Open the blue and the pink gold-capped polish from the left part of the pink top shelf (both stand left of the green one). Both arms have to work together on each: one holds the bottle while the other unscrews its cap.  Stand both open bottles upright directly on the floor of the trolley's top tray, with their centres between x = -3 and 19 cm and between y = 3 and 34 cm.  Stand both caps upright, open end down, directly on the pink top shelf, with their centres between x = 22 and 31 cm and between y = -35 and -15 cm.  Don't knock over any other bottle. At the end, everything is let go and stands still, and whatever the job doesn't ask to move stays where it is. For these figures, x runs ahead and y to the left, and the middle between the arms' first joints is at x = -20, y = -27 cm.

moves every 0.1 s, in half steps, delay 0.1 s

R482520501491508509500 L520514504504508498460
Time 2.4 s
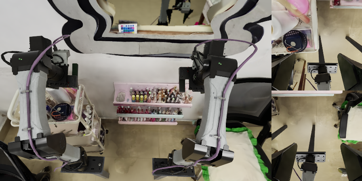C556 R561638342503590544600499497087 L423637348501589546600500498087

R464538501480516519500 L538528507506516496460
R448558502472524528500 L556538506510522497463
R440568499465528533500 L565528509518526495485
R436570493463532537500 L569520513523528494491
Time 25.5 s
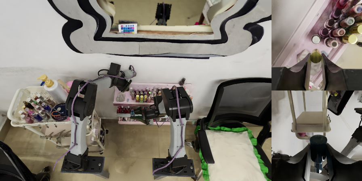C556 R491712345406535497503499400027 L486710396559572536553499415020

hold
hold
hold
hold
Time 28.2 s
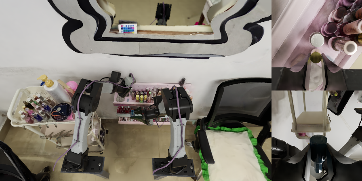C556 R491712345406535497503499400027 L486728396560572536552498415020

L500514504
L500512502
L500508504
L500506504
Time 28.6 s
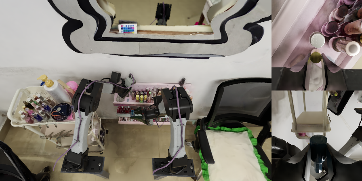C556 R491712345406535497503499400027 L486729396560572536552499415020

L500506502
L500508502
L498506502
L498504500
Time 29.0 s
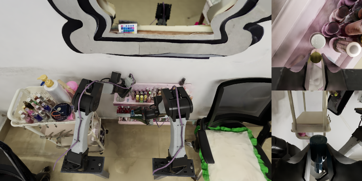C556 R491712345406535497503499400027 L486730396560571536552499415020

L498502500
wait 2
L500500502500500500514
L498500502500500500514
L500498502500500500512
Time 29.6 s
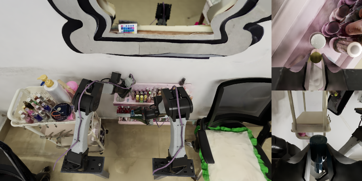C556 R491712345406535497503499400027 L486730396560571536552499415026

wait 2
L498496500
L496476500
L492454495
L485422491
L475390486
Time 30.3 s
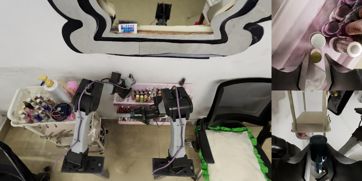C556 R491712345406535497503499400027 L486730395560572535553498415033

L467350485
L463328481
L476336450504498500522
L488356417500494500522
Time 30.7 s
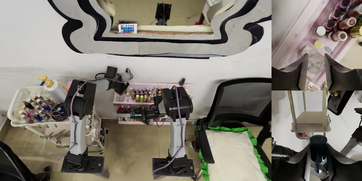C556 R491712345406535497503499400027 L481713395559571538555500416037

L508398398496488500513
L522426399496482502500
L533446406496480502500
L523456436498482500500
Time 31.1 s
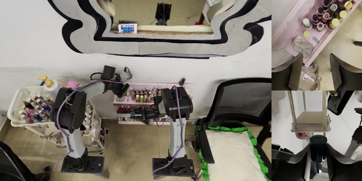C556 R491712345406535497503499400027 L482700380557572540558499419054

L520448447504478498500
L520444447506476498500
L527438434508474499500
L528438454510480497500
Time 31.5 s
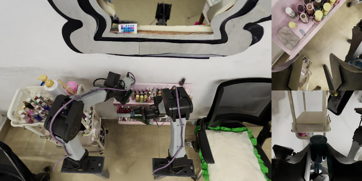C556 R491712345406535497503499400027 L486698368552575541565497424054

L524440456512478495500
L522444452510474497500
L523446436508472497500
L522444452510478497500
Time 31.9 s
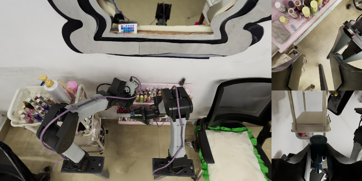C556 R491712345406535497503499400027 L491694358548575546570498429054

L514462453508476497500
L508482450506474498500
L506490450504476500500
L506492472506482496500
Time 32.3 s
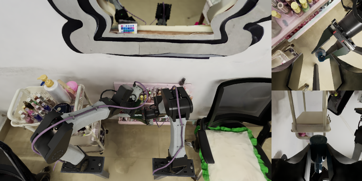C556 R491712345406535497503499400027 L495693348544575550575499434054

L498492498510484495500
L495498508511488493500
L501494510511492493500
L507488513513494493500
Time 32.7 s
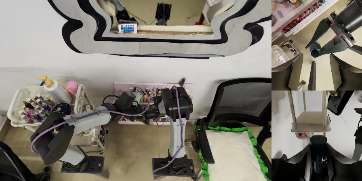C556 R491712345406535497503499400027 L495698345541576551578500438054

L509488515511496493500
L507494511510496495500
L505500508508496497500
L503504508506496498500
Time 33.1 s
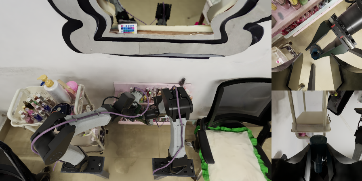C556 R491712345406535497503499400027 L495699345542574553579499439054

L505502508506498498500
L507494509506498496500
L506488506506498496500
L506486506506498496500
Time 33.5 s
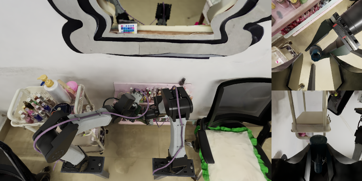C556 R491712345406535497503499400027 L495701345541574553579499439054

L504486506506498496500
L504488504506498498500
L504488504506498498500
L504488504
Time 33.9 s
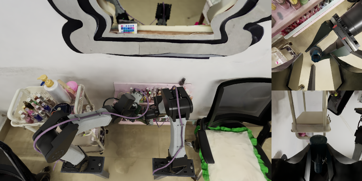C556 R491712345406535497503499400027 L495701346542573554579500439054

L502490502
L500490502
L500492500
L502492500
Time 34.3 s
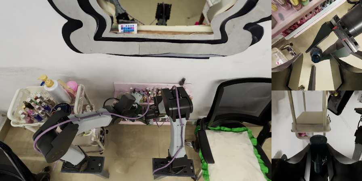C556 R491712345406535497503499400027 L495701346541573555580501440054

L502492500
L502492500
L500494500
hold
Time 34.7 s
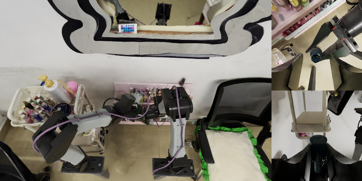C556 R491712345406535497503499400027 L495700346542572556580501440054

hold
hold
hold
L500502500498500500460
L500502500498500500460
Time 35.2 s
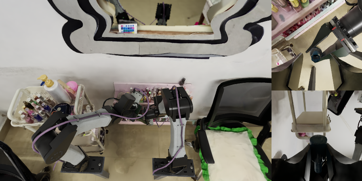C556 R491712345406535497503499400027 L496699346542572556580501440046

L500500500498500500463
L500500500498500500485
L500500500498500500486
L500500500500500500486
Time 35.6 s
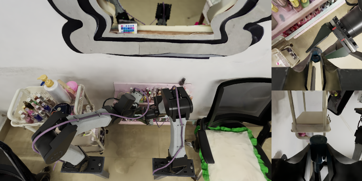C556 R491712345406535497503499400027 L495699346542572556580500440015

L500500500500500500486
R500500500500500500517
R500500500500500500517
R500500500500500500515
R500500500
hold
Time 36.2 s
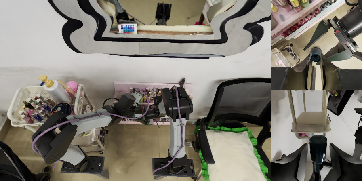C556 R491712345406535497503499400043 L495699346542572556580500440015

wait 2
R500500500500500500540 L482482501500496500490
R500500500500500500540 L464464501500490500490
R500500498500500500527 L446444500500484500490
L432436501498480500490
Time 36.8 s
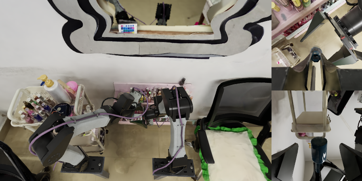C556 R491712345406535497503499400083 L493696346541571557581500441015

L434446499498480504490
R500500498 L432446495496480504490
L434440493498478504490
L428430494498476504490
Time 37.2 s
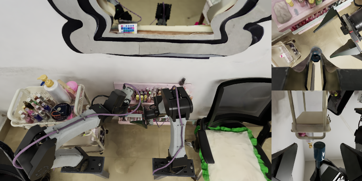C556 R491712345406535497503499400086 L484688345536571560586499449015

L448446498500482504490
L446448498498482504490
L438450493498480504490
L428436492498476504490
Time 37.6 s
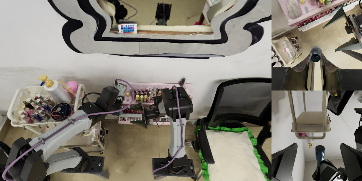C556 R491712345406535497503499400086 L476679344531572563590499456015

L444442496502482502490
L444444494500482502490
L437448491498480504490
L427438490498478504490
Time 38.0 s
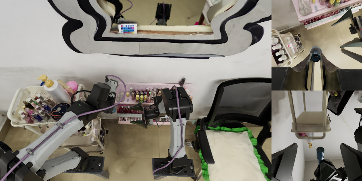C556 R491712345406535497503499400086 L467671343525571565594499465015

L446446492500482502490
L443450489500484502490
L435454487498482504490
L421446488498480504490
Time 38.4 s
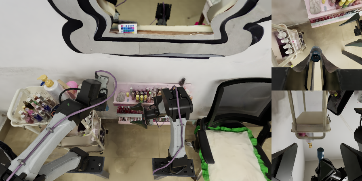C556 R491712344406535497503499400086 L460664343520571568596499473015

L445452488500486502490
L443458486500490502490
L439464483496490504490
L429460486498488502490
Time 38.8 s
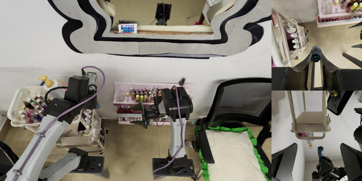C556 R491712344406535497503499400086 L447657342509571570599500487015

L429458486500490502490
L427462484500492502490
L445472488498496502490
L445474490498498500490
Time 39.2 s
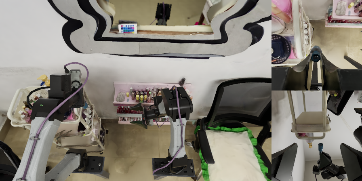C556 R491712344406535497503499400086 L433652341499571570600500501015

L443478489498498500490
L452480494
L452484496500500500490
L444488500498498500490
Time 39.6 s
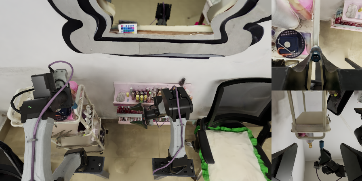C556 R491712344406535497503499400086 L423649339494571570600500509015

L450490502
L448488504500498500490
L442488503500500500490
L442486501502498498490
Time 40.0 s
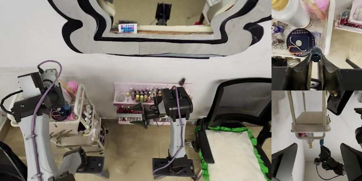C556 R491712344406535497503499400086 L412649338488572568599500517015

L435486505500496500490
L435486507502498498490
L425484508502494500490
L421486512502492500490
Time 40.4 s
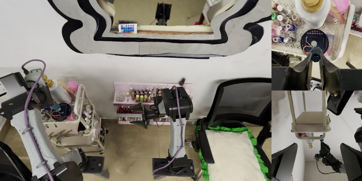C556 R491712344406535497503499400086 L400648336482572567596500526015

L420484520502492500490
L416482526504490500490
L438484523504494502490
L437482531506498502490
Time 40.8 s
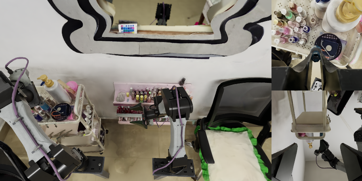C556 R491712344406535497503499400086 L387647337476574563593499536015

L429480541506500504490
L410478547508498505490
L431486541506502504490
L440484549506506504490
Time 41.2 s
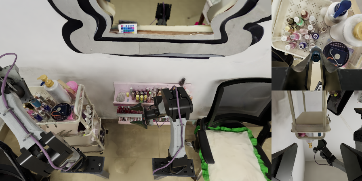C556 R491712344406535497503499400086 L377646341473574562591499540015

L441480562508510505490
L430480573508510503490
L434488579506510502490
L437492583504510502490
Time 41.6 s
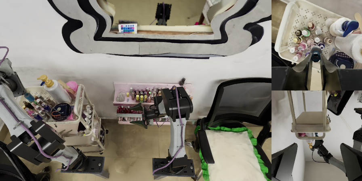C556 R491712344406535497503499400086 L369645347473573563592500540015

L452492572504510502490
L456496575504510500490
L462502573502510500490
L469506566500510498490
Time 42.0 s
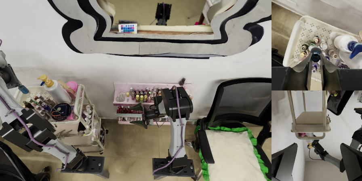C556 R491712344406535497503499400086 L358643359472571564592501539015

L478526550498508496490
L487536537496508494490
L489538533498506494490
L487534535500506496490
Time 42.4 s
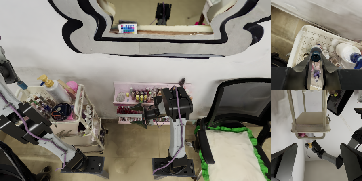C556 R491712344406535497503499400086 L354645365474572564593500537015

L487526535502506498490
L487522533502506500490
L488524531502506500490
L490526529502506500490
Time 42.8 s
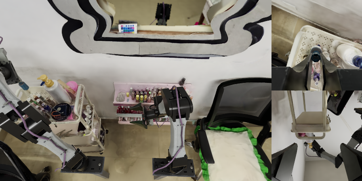C556 R491712344406535497503499400086 L353648366475573564593500537015

L490530529502506500490
L490534527502506500490
L492536525500506498490
L494530522500506498490
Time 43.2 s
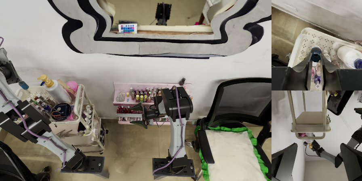C556 R491712344406535497503499400086 L352649367474572565593500537015

L494524522500506498490
L496524522500506498490
L496526520500506498490
L496526520500506498490
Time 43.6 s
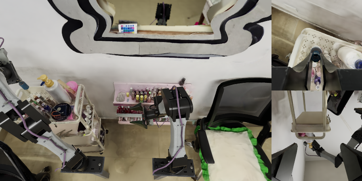C556 R491712344406535497503499400086 L351649368474572565593501537015

L499524518500506498490
L501516512
L502506506
hold
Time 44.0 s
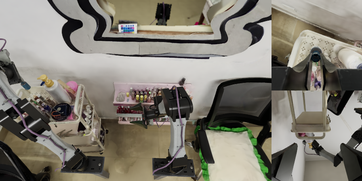C556 R491712344406535497503499400086 L351652370476572565594500535015

hold
hold
hold
hold
